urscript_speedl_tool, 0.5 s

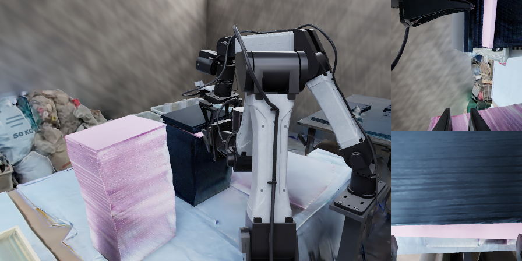R 77 321 998, -11 99 13, 71 -2 70, 98. L 29 314 833, -51 8 86, 10 99 -4, 16. Camera 655, 0 34 94, 100 0 0

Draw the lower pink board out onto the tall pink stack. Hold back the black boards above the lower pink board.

speedl(in_tool([-0.007, 0.001, 0.005, -0.01, 0.01, 0.00]), a=5) # right
rq_move(0) # right
speedl(in_tool([0.125, 0.039, 0.046, 0.16, -0.01, 0.05]), a=5) # left
rq_move(213) # left
